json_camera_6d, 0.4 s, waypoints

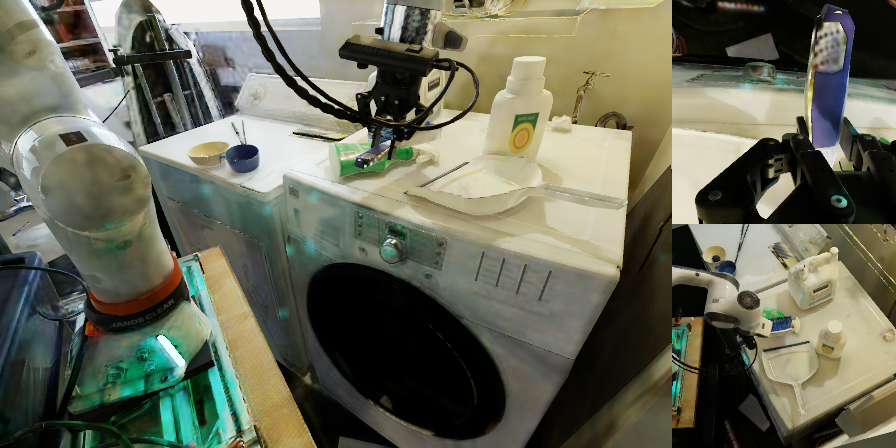R 87 -137 596, -13 83 55, -83 -39 39, 31. Camera 441, -7 -82 -57
{"arm": {"position": [0.087, -0.137, 0.596], "rotation": [-0.538, 0.405, -0.739, -0.833, -0.390, 0.393], "gripper": 0.031}}

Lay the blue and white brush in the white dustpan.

{"arm": {"position": [0.193, -0.092, 0.518], "rotation": [-0.526, 0.344, -0.778, -0.833, -0.395, 0.388], "gripper": 0.000}}
